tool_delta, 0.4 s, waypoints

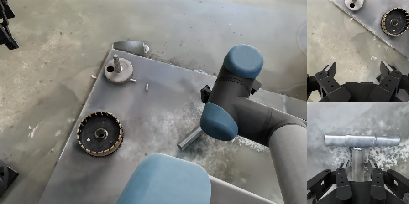R 186 749 312, 0 100 0, 66 0 -75, 38. L -317 475 403, 1 100 0, 31 -1 -95, 85. Camera 784, 0 90 43, 100 0 0

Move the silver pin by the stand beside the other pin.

R500500472500500500499 L500500500
